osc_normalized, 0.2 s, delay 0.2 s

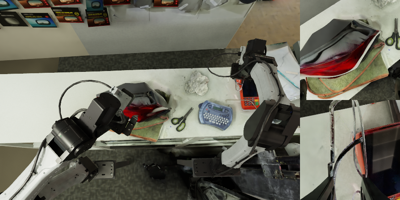R 412 -413 107, 26 -22 -94, -22 -96 17, 31. L 207 102 282, 49 -34 -80, -57 -82 -1, 98. Camera 45 4 890, 31 1 -95, -2 -100 -1

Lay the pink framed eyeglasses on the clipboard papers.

[0.002, -0.326, -0.007, -0.014, 0.012, 0.170, 0.58, 0.000, 0.000, 0.000, 0.000, 0.000, 0.000, -1.00]
